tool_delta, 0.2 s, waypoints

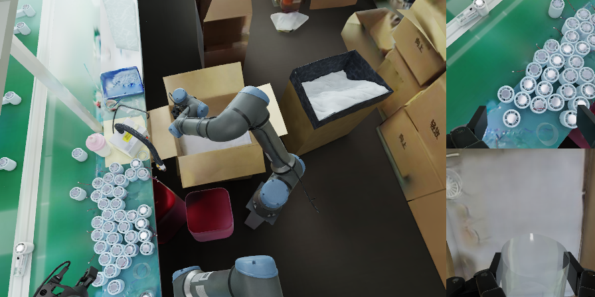R -156 1421 762, 20 98 2, -13 0 99, 63. L -463 949 -75, -39 87 29, 59 -1 81, 87. Camera 1359, 0 92 38, 100 0 0

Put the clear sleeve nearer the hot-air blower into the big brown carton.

R514499575500500500460
